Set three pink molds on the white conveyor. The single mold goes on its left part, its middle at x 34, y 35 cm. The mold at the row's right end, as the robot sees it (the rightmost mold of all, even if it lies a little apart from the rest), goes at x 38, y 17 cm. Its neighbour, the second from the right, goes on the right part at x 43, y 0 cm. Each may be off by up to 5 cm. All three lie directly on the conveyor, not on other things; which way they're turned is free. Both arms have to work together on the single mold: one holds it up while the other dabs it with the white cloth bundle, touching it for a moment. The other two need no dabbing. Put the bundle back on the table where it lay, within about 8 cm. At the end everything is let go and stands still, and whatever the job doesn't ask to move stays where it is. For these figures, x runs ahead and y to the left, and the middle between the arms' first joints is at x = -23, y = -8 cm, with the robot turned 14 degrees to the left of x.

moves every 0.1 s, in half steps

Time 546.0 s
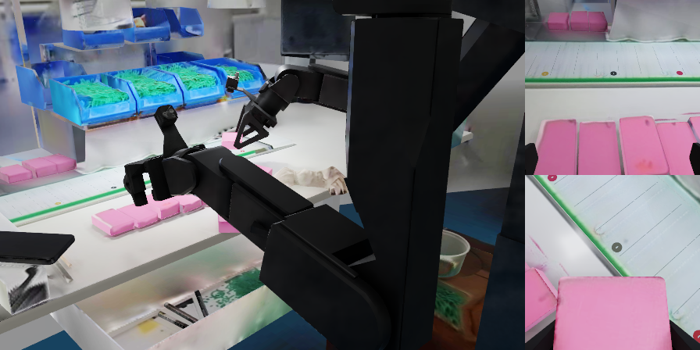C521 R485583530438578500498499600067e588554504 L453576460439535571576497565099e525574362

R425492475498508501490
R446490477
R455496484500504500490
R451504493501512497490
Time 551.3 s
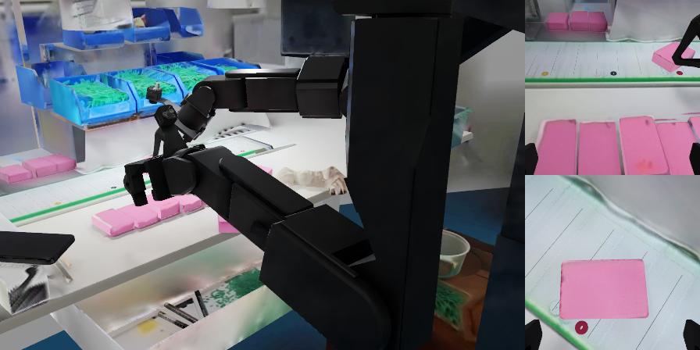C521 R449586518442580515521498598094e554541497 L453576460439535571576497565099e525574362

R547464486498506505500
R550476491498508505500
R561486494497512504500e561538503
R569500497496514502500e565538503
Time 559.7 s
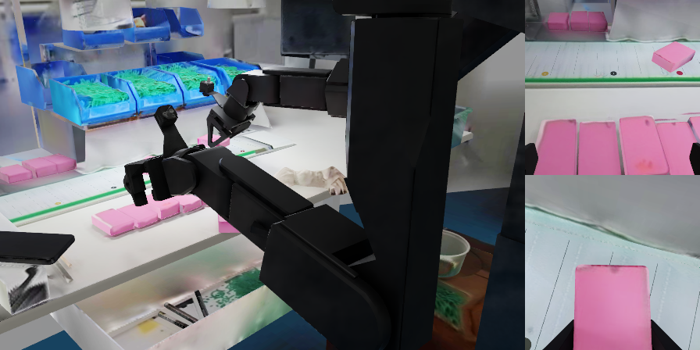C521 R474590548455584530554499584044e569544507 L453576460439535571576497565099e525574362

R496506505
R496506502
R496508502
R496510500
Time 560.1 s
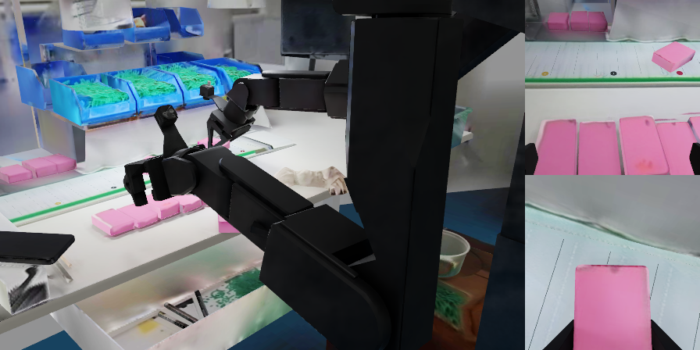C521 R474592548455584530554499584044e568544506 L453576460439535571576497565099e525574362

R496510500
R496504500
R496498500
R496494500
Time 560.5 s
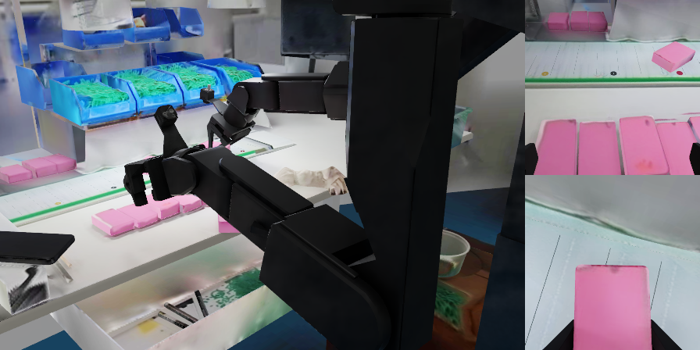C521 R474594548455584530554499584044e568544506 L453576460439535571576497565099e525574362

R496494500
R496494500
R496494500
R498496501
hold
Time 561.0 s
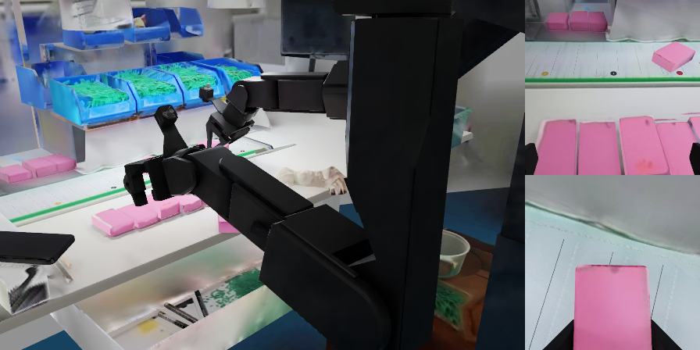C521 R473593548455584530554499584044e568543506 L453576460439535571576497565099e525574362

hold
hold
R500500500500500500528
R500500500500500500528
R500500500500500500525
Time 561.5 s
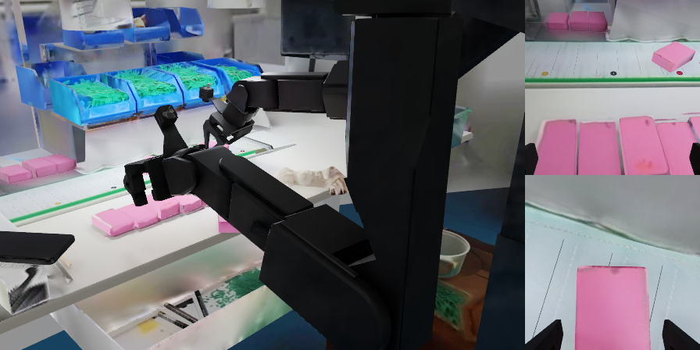C521 R473593548454584530554499584068e568543506 L453576460439535571576497565099e525574362

R500500500500500500506
hold
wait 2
R509478495 L511502499495506496500
R516456491 L520506496492512493500
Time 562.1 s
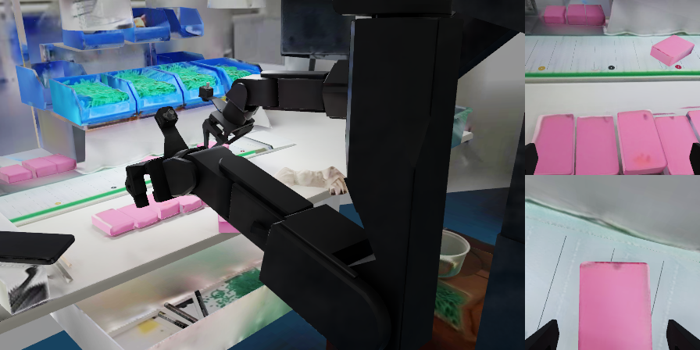C521 R473590547455585529554500584071e569544506 L454577460442538572577497564099e524574362

R528444480502496504500 L526502493490516494500
R556462474500494500500 L533502489485518494500
R562480475501494497500 L535504490487516493500
R561488469501490497500 L535502492489516492500
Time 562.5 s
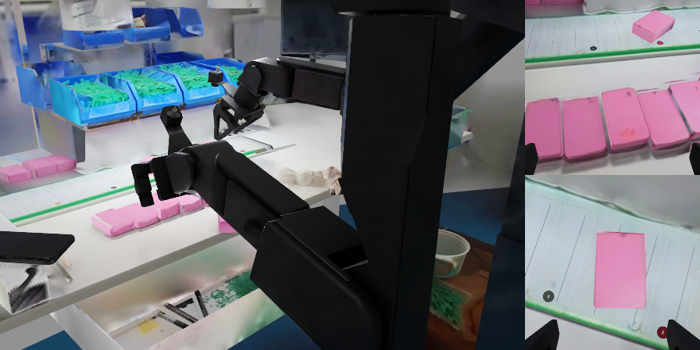C521 R481582541455585526550500587071e578548507 L459578459452548574583498556099e521573358

R560492460501486497500 L537504493487518493500
R566504459500486496500 L535504492486518496500
R571512459499488494500 L536506491487518493500
R569506455499486494500 L538506491485518494500
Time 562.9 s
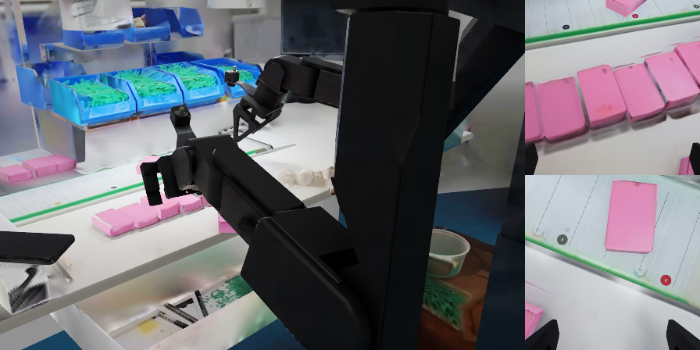C521 R492581533455587520542501591071e589553506 L465580458463558573589499546099e518572355

R566504455499486494500 L536506491485518494500
R567504456501486493512 L537504493487518493475
R568506454499484494512 L535504492485518497475
R566506455499486494507 L534502495487520498488
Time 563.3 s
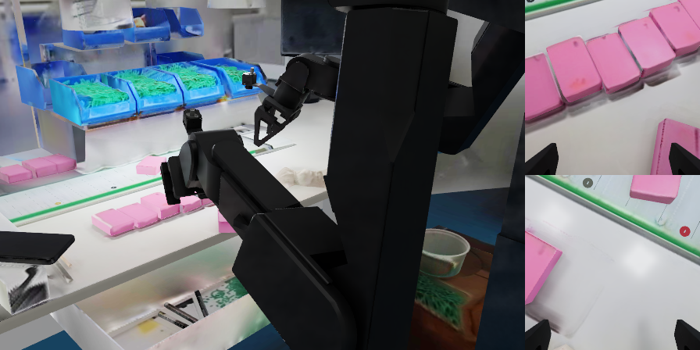C521 R503580525456589515533501594082e600555505 L472582456475567570594499535073e515570353

R569508455501486493500e570494512 L535500497487520498500
R569506451501484493500e573486517 L533502493485518497500
R574508457504484491500 L531496499487518498500
R568510449500484491500 L526492502489518501500
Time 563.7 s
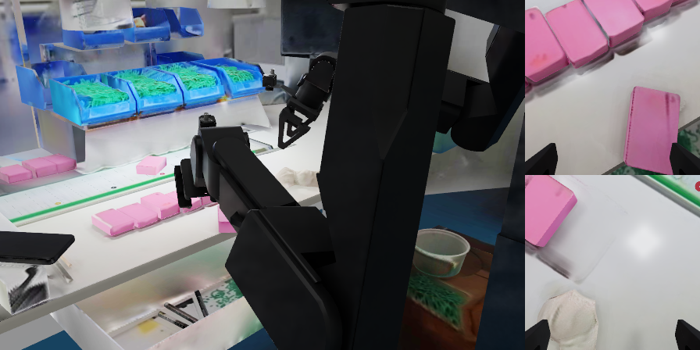C521 R515579518458590511525500597083e612553508 L479585454486576563597499524073e511569352

R562512446498486492500 L524490503491516500500
R554508457501488493500e553476517 L522492502491514500500
R544510467501490493500e541470525 L515492503496512500500
R539508479503490494500 L509492504496510502500
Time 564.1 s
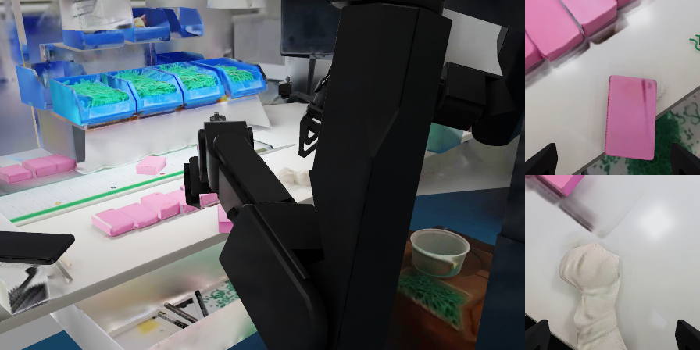C521 R523580511461592507519500598083e620550509 L483586453492580559599498516073e509568352

R526500481501492497500 L508494502495508503500
R526502477501492497500 L510492506496508502500
R530508479500494496500e524472523 L509490504498508501500e470490496
R531514478499494494500e523468526 L506490503501506502500e468488495
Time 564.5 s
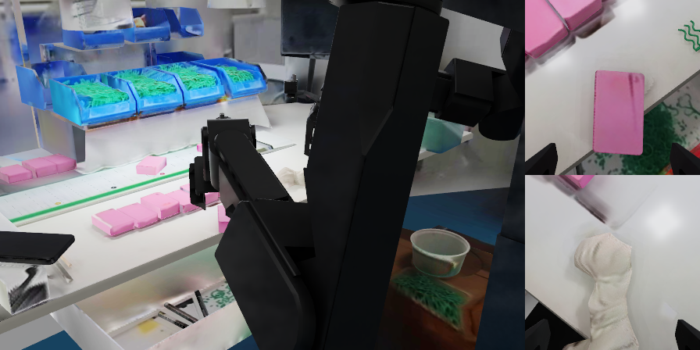C521 R526580508461592505516502599083e623548511 L486586453495583556599498512073e506568352

R527510492505494493500 L501492502498506505500
R514498492504496498500 L506492503498506501500
R516502484501494497500 L507490505498506501500
R520504487500494496500e512472521 L505490504499506503500
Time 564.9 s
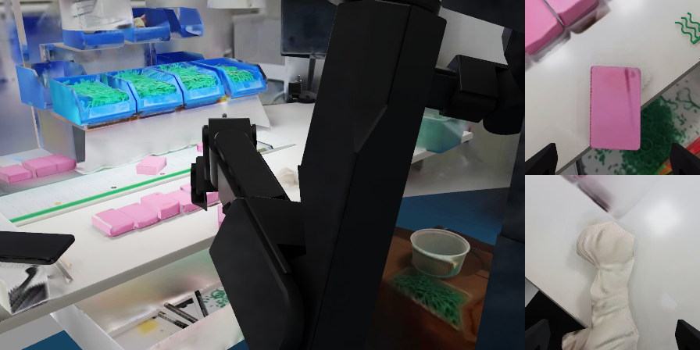C521 R528580507461592504514501599083e624546513 L487586453496584554600499510073e504567352

R519508489e512472521 L503490505e477490499
R516504500504496495500 L500492504e478492498
R507502496 L499490503
R508504493 L500490504
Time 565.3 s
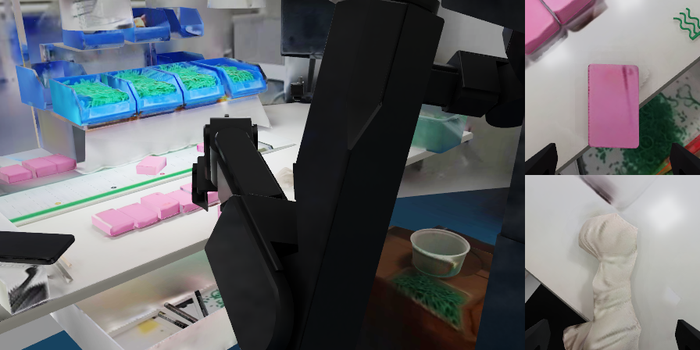C521 R529580507462592504513501599083e625543515 L487587452496584553600500508073e502566351

R509504495 L501490506
R509504495 L500490504
R508504498 L499492503
R504502500 L498496501
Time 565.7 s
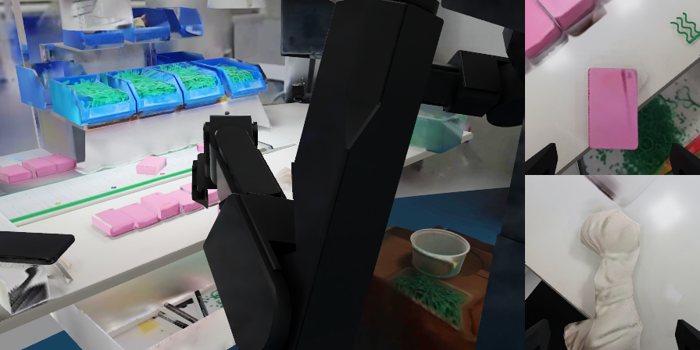C521 R530580506463593504512500599083e625542515 L487585453496584554600500508073e501566351

hold
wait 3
R498522501 L499514507
R496542500502498499500 L499528514499498498500
R498556501 L498538513
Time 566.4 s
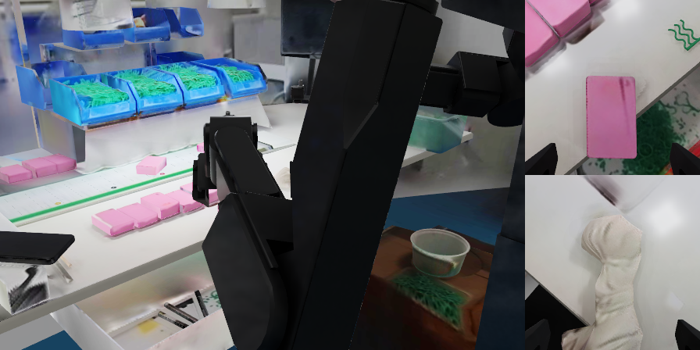C521 R529582506461592505510499599083e625543515 L487586455496583556600500507073e501566352

R503564501 L499542510
R501558497498500496500e493508495 L503538510
R497548495e490506499 L502532508e498502505
R499538498 L500528504e497500504
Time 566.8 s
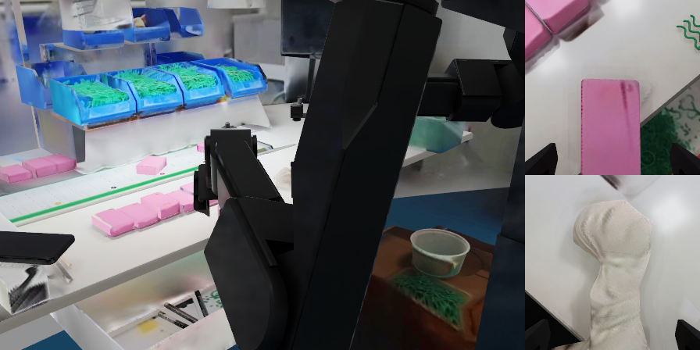C521 R529591506461592505509499600083e625543515 L487591457497583556600499508073e501566353

R496530502 L499524503
R496528500 L495524498
R494526497 L495524498
R494524497 L497522499
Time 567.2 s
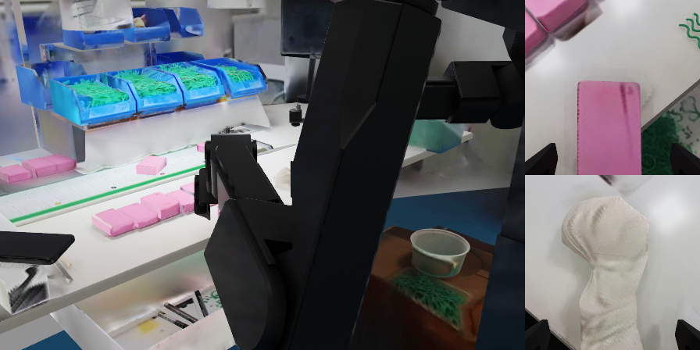C521 R529593507462592505510498600083e625543515 L487593457497583556600499508073e501566353

R494526497 L497522499
R495526496 L498522501
R497522495 L499518498
R499516494 L498514496
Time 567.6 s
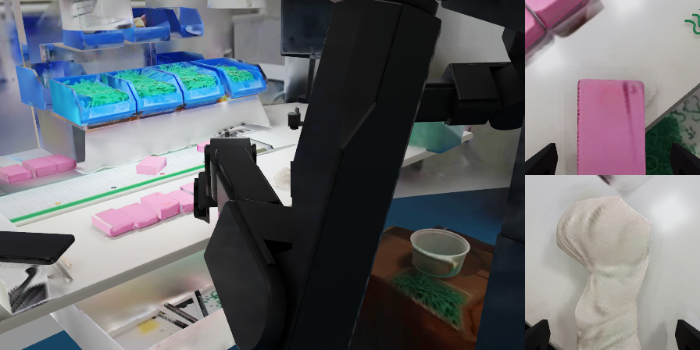C521 R528595507461592506510498599083e624544514 L487594457496583555600499508073e501566353

R499516494 L499512498
R499516494 L499512498
R499516494 L499512498
R499512494 L500510500
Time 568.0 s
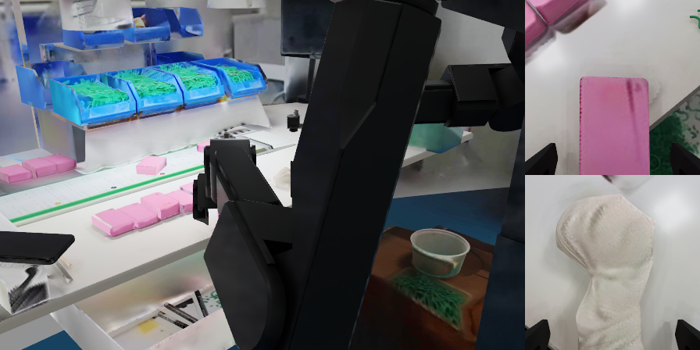C521 R528596507462592505510499599083e624545514 L486595457496584555600500508073e501566353

R500506496 L500506500
L503502501
hold
hold
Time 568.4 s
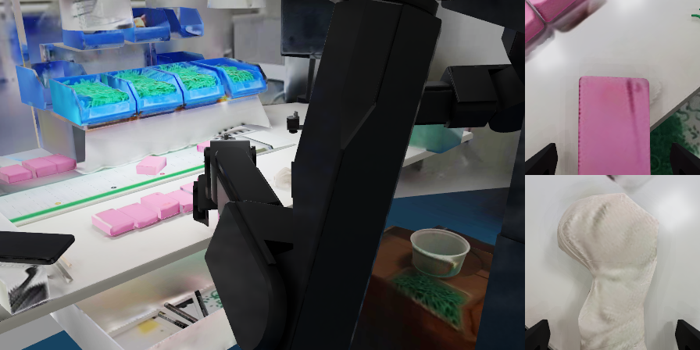C521 R528597507462592505510499599083e623545514 L486596457496584554600499509073e501567354

hold
hold
hold
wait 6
R501500502500500500460 L500500500500500500460
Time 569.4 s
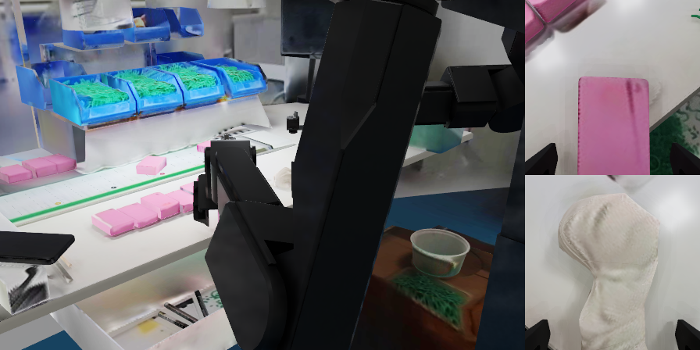C521 R528597506462592505510499599075e623545514 L486596457496584554600499509066e501567354

R500500500500500500460 L500500500502500499460
R501500502501500497460 L500500500500500500460
R500500500500500500474 L500500500500500500460
R498498501500500500490 L500500500500500500460
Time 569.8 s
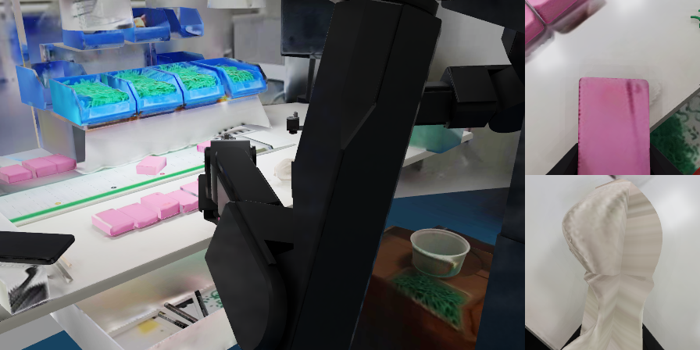C521 R528597506463593505510499599028e623545514 L486596457496584555600499509041e501567354

R501498502500500500494 L500500500500500500460
R498498501500500500495
hold
hold
R498498501500500500506
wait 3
R500474500 L500482500
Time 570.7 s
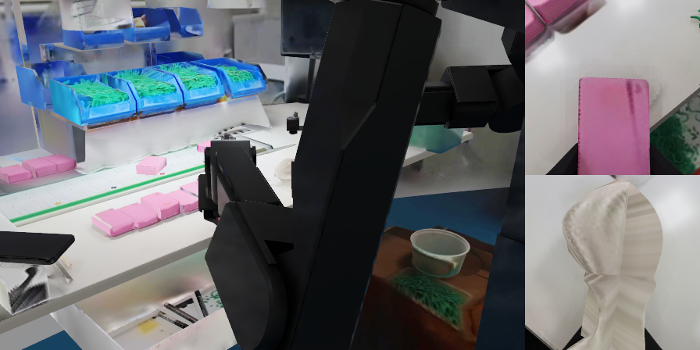C521 R528597506464593505510499599027e623545514 L487596457496584554600499509041e501567354

R500448500 L500466500
R483410493502496508500 L499442519504506500490
R465382487504490516500 L494418542512512500490
R448400476504484523500 L481424561517514507490
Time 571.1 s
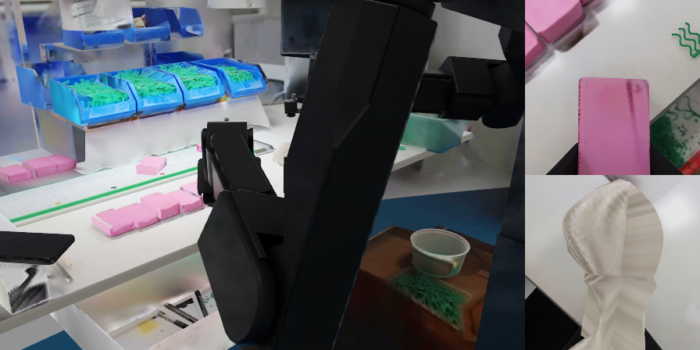C521 R526585503463593503506499600027e621543516 L486588460499584555600499504041e498566358

R438432466503482526500 L485448565518516504490
R442458457498482522500 L493474554512516498490e455486538
R440460458498480522500e461498508 L493486549508514498490e456486536
R449466464501482518500e465494510 L492490539505512502490
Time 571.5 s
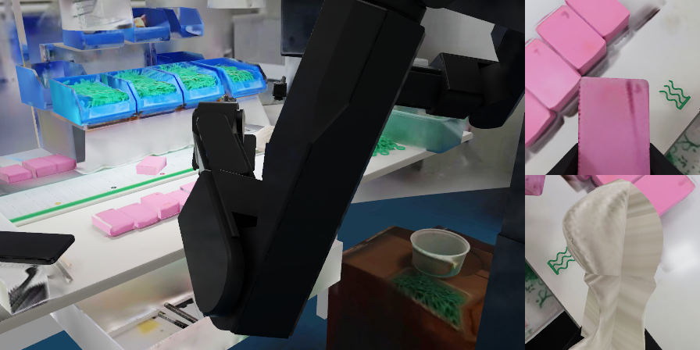C521 R515578496450587497494500600027e615544516 L485581471505578562600499493041e491565365

R460474472501486513500 L487492530504508503490
R468480474500490512500 L491494521503506501490
R473484485500492509500 L494492519504506498490
R476486490499492507500 L495494516502506499490
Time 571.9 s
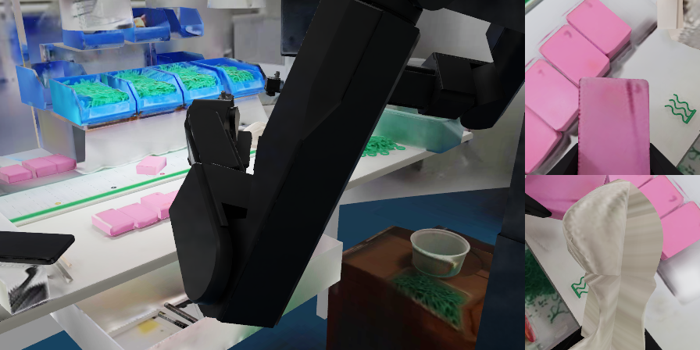C521 R509575491445583493487500599027e611544516 L484581475507577563599500489041e488564369

R478486494499494507500 L495494516503506501490
R480488493499496507500 L496492514
R483490493500496504500 L498492513
R485488494 L498492513502504499490
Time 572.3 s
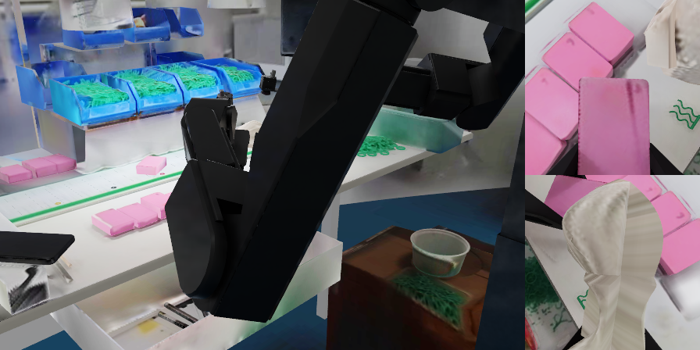C521 R506574489443582490484500599027e609545516 L483581477508576564599500487041e487563370

R485486497501496506500 L501490513504504498490
R485488493499494507500 L499492514504504498490
R489492497 L501494511
R491490500 L500492509
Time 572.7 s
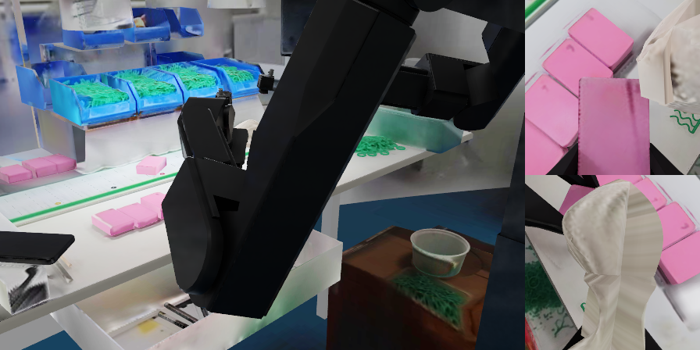C521 R505574488442580489481500598027e607545516 L483580478509576564599500486041e486563371

R494490501 L501492506
R495490503 L502492508
R495492503 L502492508
R494492501 L502494508
R496494502 L502496504
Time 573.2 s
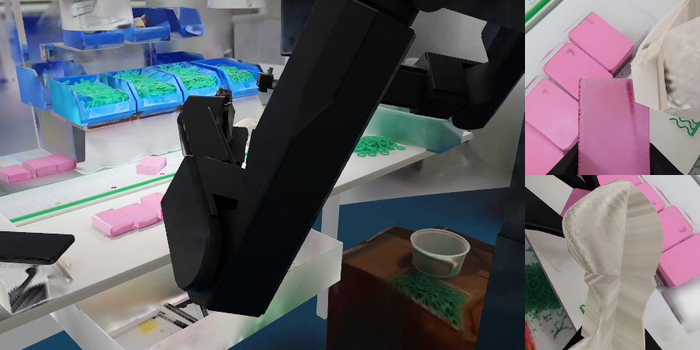C521 R504573488441580489481500598027e607544516 L483580479510576565599500485041e485563372

R497496499
hold
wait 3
R495508498
R491516496
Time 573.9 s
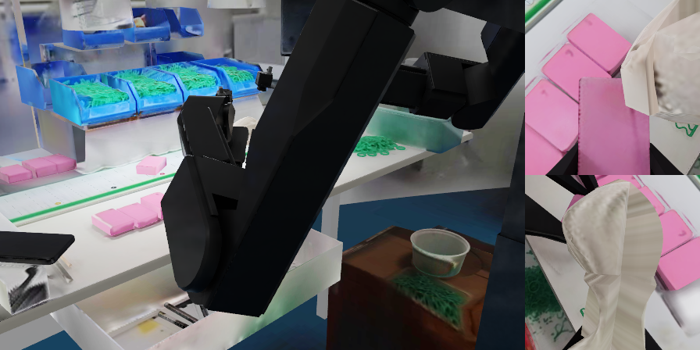C521 R503573487440579488481500598027e607545516 L483580479510575565599500485041e485563372

R491522496
R496516500
R498516501
R497518499
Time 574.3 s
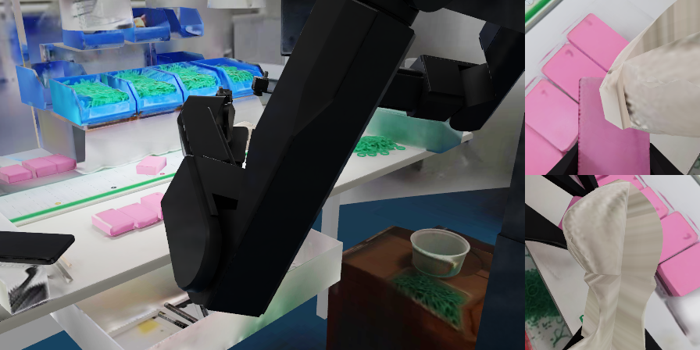C521 R502575487440579488481500598027e605545516 L483580479510575565599499485041e485563372

R496520497
R498520496
R499518498
R499518498
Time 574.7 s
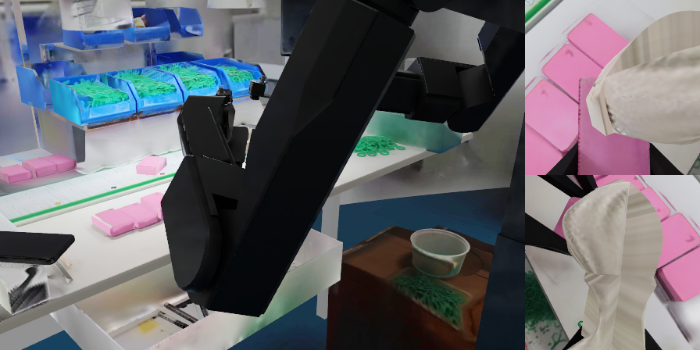C521 R500577487440579488481500598027e604546515 L483580479510575565599499485041e485563372

R502514499
R504512498
R506510499
R506510499
R504510500
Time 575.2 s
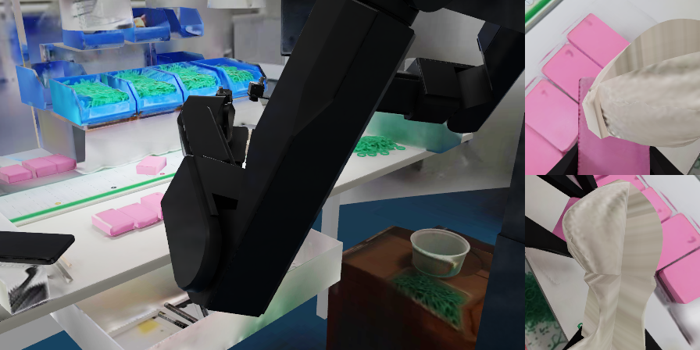C521 R500577487440579488481500598027e604546515 L483580479510575565599500485041e485563372

R504510500
R504508498
R504508500
R504508498
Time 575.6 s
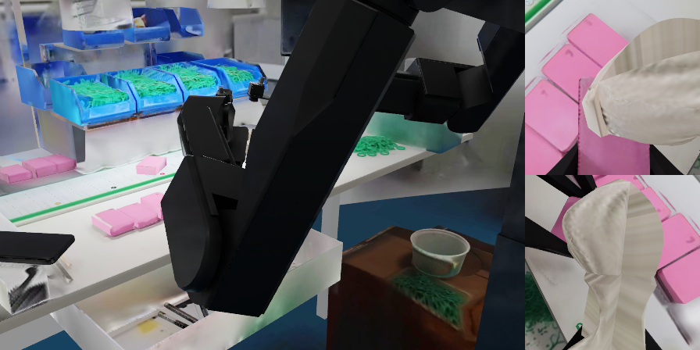C521 R500577487440579489481499598027e604546515 L483580479510575565599499485041e485563372

R504506500
R504506498
R503504501
hold
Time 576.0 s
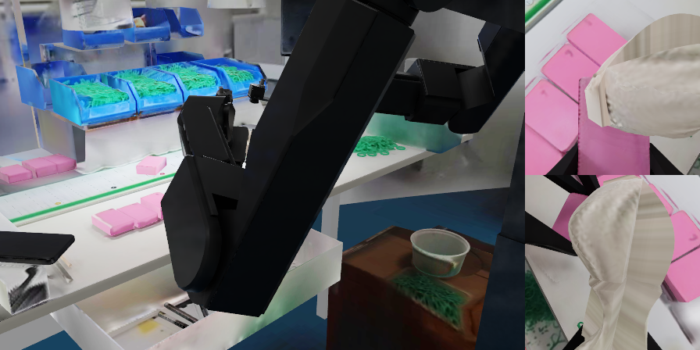C521 R500578487441580489481500598027e604546515 L483580479510575565599499485041e485563372

hold
hold
R514490504
R526480506
R545476523503504496500 L472500504498492501490
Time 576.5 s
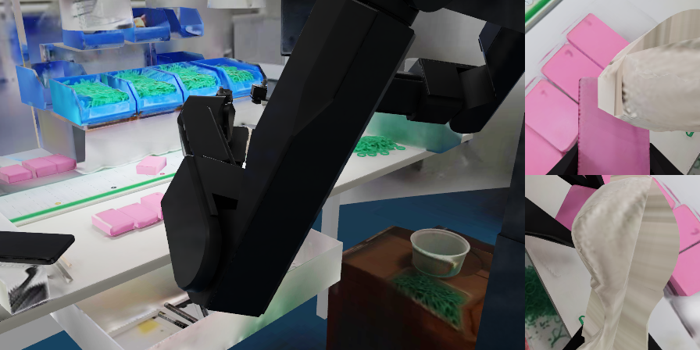C521 R503578487443581489481500598027e606546515 L483580479510575565599500485041e485563372

R555474543503508494500 L446498505498484501490
R542480552502508495500 L423500506496478502490
R528488551503510496500 L412502502494474501490
R521494550503510494500 L414506501494474501490
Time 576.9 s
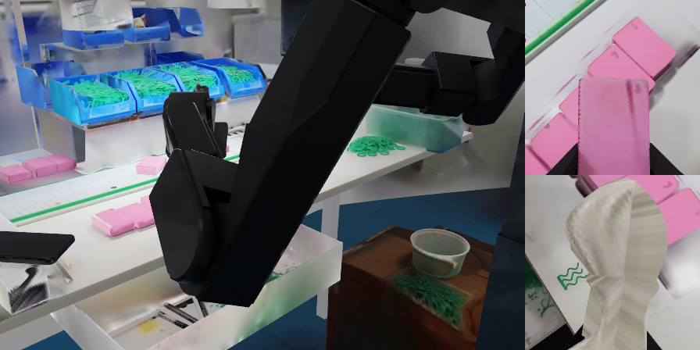C521 R512579495448585493486500599027e613542518 L471579481502576565600499498041e483561374

R521498555502510492500 L412506502494474501490
R523500563502512492500 L413506500494474501490
R522498570502514492500 L411504501494472501490
R511490549503508496500 L444504499497482499490
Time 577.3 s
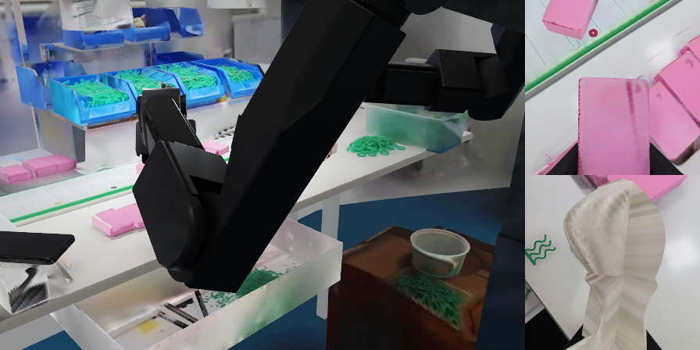C521 R517582503455589496492501600027e616540519 L456579481491578562599500514041e479559378

R506488549504508498500 L448504501497484499490
R510490552503510496500 L435506502495478498490
R518496566505512493500 L416502505496474500490
R510490552504508495500 L447500504498484501490
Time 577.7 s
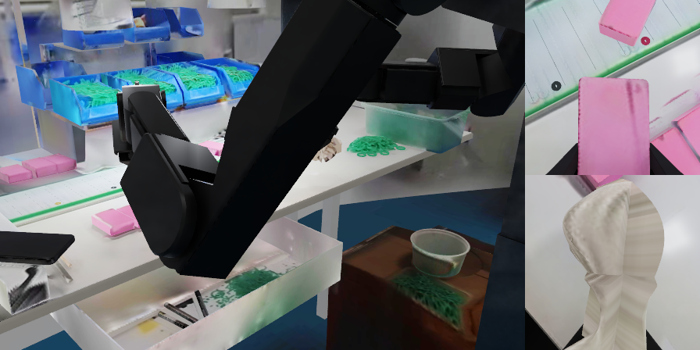C521 R521585510460592499497500600027e618538520 L444579482484579559597500526041e477557381

R502494542502506499500 L452506499496484497490
R500502537503506501500 L436510501495478498490
R505510543502508499500 L416502505495474498490
R504502532502506499500 L447500504499484498490
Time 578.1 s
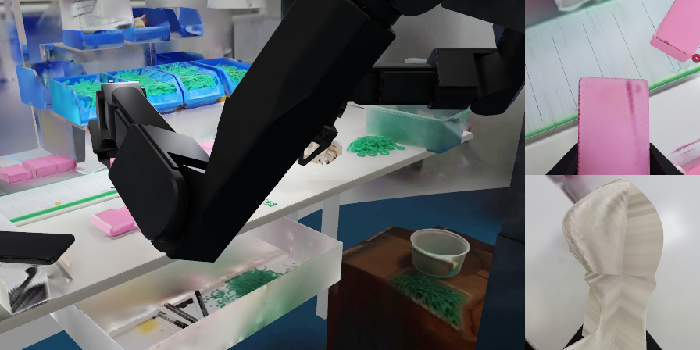C521 R522589514463593500500500600027e618538521 L432579483478581555593500538041e474555386

R503504526 L451506502497484499490
R501510518 L440514499494478497490
R502520517 L422504504495476496490
R503512514 L449498503499484498490
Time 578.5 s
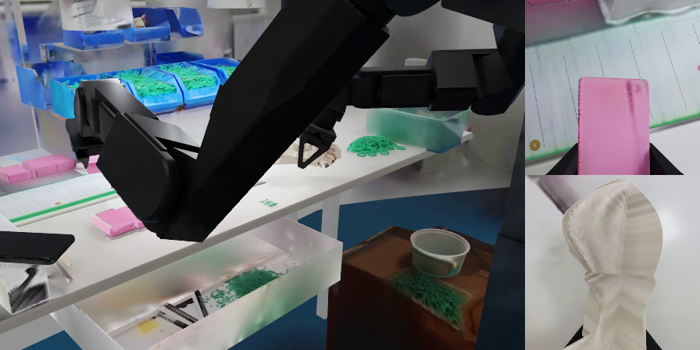C521 R522592517462593501501500600027e618538521 L421578484472582550587500549041e471551391

R502510508 L452512499497484499490
R499508503 L447526499495480496490
R499508503 L439520501495480496490
R500506500 L457508501497486499490
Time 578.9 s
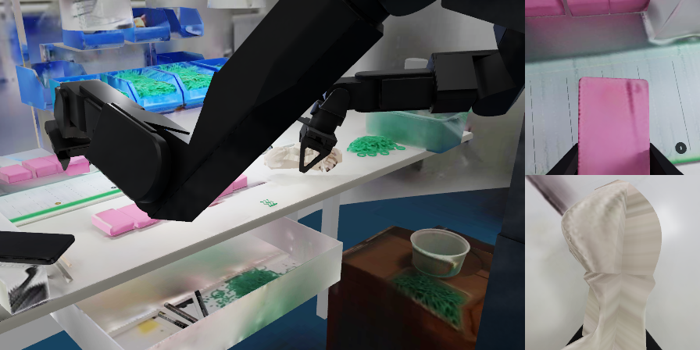C521 R523594518463593501502499600027e618538520 L411580484467583546581500558041e468548395

R498504501 L480526497496492497490
R497502499 L494542497496496497490
R497502499 L496542497496496497490
R495502498 L495532498
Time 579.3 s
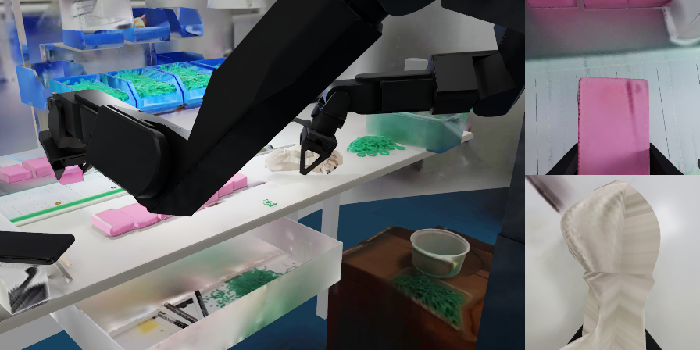C521 R523596518463593502502499600027e619539520 L408585484466583544579500561041e468547397

R495500498 L497522499
R494500497 L500518500
R493500495 L501518502
R493502495 L502520504
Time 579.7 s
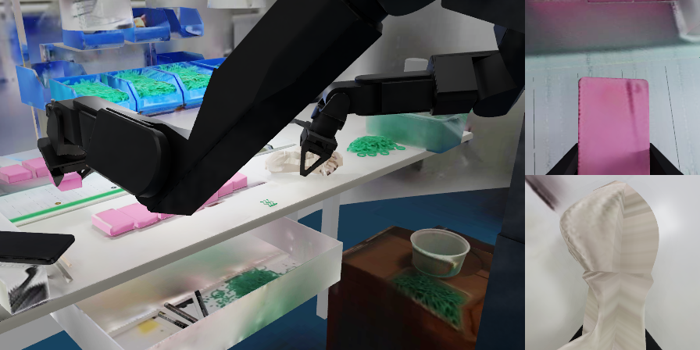C521 R523596519463593502502499600027e619539520 L407588484466583544579500562041e468547397

R493500495 L503520501
R494498494 L503520501
R493496495 L503514501
R493496495 L504510500
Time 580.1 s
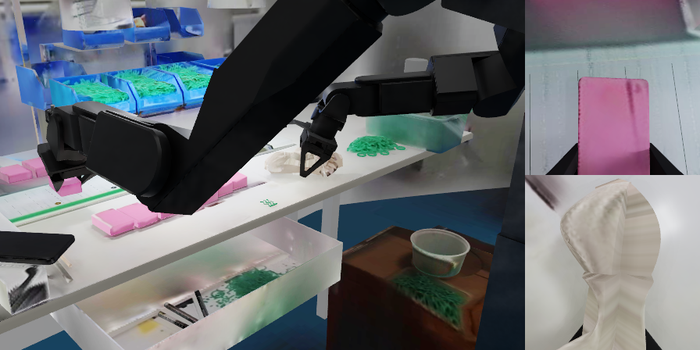C521 R523597518463593502502499600027e618539520 L407590483466583544578499562041e468547398

R494496497 L505506504
R494496497 L505506504
R495496496 L504506503
R496496497 L504504503
